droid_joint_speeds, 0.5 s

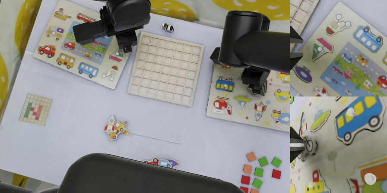R joints -90 -12 140 -77 -56 72 41, 383 -300 38, -28 -55 -79, 94 -30 -13, 6. L joints -96 24 -123 -87 -80 -61 -5, 405 152 73, -3 3 -100, 85 52 -1, 17. Camera 149 20 821, 15 4 -99, 26 -97 0

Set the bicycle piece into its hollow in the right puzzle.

[0.01, -0.02, 0.00, -0.01, 0.00, -0.02, -0.02, 1.00, 0.00, 0.00, 0.00, 0.00, 0.00, 0.00, 0.00, 0.84]
